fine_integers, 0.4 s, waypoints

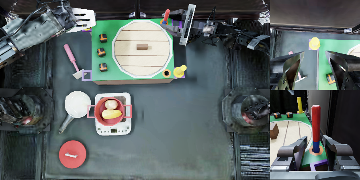R 343 -110 156, 25 96 -16, 97 -25 -1, 33. L 305 202 235, 49 1 -87, 6 -100 2, 43. Camera -1 0 851, 11 1 -99, 0 -100 -1
34325,-10962,15629,-15266,-11739,-12916,3263,30534,20190,23497,30295,931,7906,4314

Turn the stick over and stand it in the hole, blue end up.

34637,-10844,15912,-15338,-11700,-13011,0,30549,20217,23423,30279,947,7989,4370
